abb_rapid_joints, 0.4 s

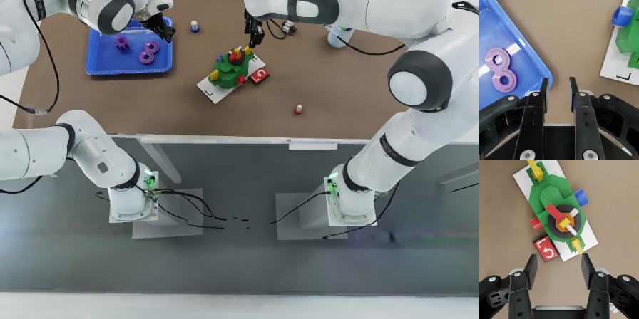R joints 52 0 -13 -117 8 121 -67, 413 -24 185, -4 13 -99, 97 23 -1, 57. L joints -54 -37 28 -149 19 130 -3, 405 256 194, 21 -13 -97, -54 -84 0, 25. Camera -281 14 1001, 31 -1 -95, 1 -100 1
T_ROB_R: MoveAbsJ [52.1,-0.2,-13.0,-117.0,8.3,120.5,-66.8], vmax, fine, tool0;
T_ROB_R: g_MoveTo 57.5;
T_ROB_L: MoveAbsJ [-54.4,-36.7,27.5,-149.2,19.3,130.4,-3.0], vmax, fine, tool0;
T_ROB_L: g_MoveTo 25.3;

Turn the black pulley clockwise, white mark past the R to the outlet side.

T_ROB_R: MoveAbsJ [53.1,4.6,-11.2,-110.9,4.1,117.0,-84.4], vmax, fine, tool0;
T_ROB_R: g_MoveTo 57.8;
T_ROB_L: MoveAbsJ [-54.6,-35.5,27.6,-148.5,19.1,130.5,-3.3], vmax, fine, tool0;
T_ROB_L: g_MoveTo 24.8;
